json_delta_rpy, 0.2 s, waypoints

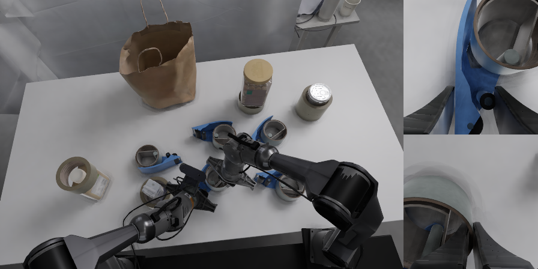R 216 -47 45, -14 11 -98, -63 -77 0, 3. L 203 52 54, 42 -27 -86, -54 -84 0, 34. Camera 15 14 871, 42 1 -91, -11 -99 -6

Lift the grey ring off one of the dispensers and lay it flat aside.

{"right": {"position": {"x": -8.9, "y": 2.8, "z": 2.1}, "rotation": {"roll": 0.3, "pitch": -0.1, "yaw": -10.1}, "grip": 0.00}, "left": {"grip": 0.19}}
